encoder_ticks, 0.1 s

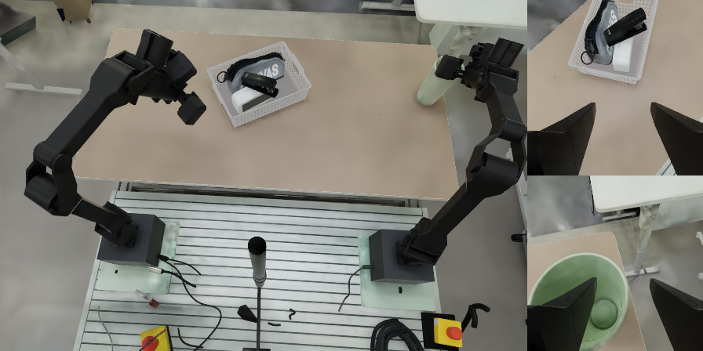R joints -18 113 89 -16 -7 -1, 533 -560 157, 76 -12 -64, -21 -97 -7, 52. L joints -28 87 90 -59 5 19, 332 216 249, 46 -34 -82, -72 -69 -11, 54. Camera -164 1 965, 37 2 -93, 6 -100 1
1842,3332,3064,1862,1969,2040,52,1733,3037,3073,1382,2106,2261,54

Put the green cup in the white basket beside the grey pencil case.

1843,3340,3068,1868,1969,2041,52,1733,3037,3073,1382,2106,2261,55
